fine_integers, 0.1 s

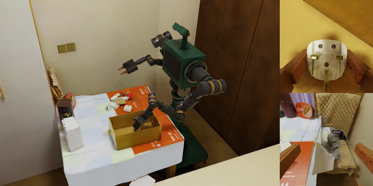R 356 -438 152, 93 -3 -36, -3 -100 1, 72. L 421 184 40, 25 -37 -89, -84 -54 -1, 45. Camera 873 1473 1270, -28 -78 -56, -94 34 0
35644,-43829,15177,25716,-265,17590,7200,42102,18426,3972,25168,-13701,5971,4504

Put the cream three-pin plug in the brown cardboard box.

35653,-43834,15194,25723,-268,17607,7200,42059,18441,3036,25156,-13700,5927,3192
